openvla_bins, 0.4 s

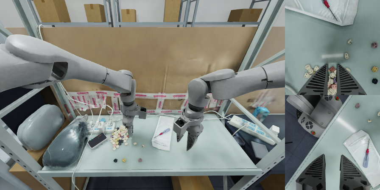R 211 250 590, 0 84 54, -57 -45 69, 50. L -71 240 719, 0 84 55, -7 55 -84, 25. Base. Camera 629, 0 -84 -55

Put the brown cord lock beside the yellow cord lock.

128 128 128 128 128 128 107 129 139 134 128 129 127 55 128 128 128
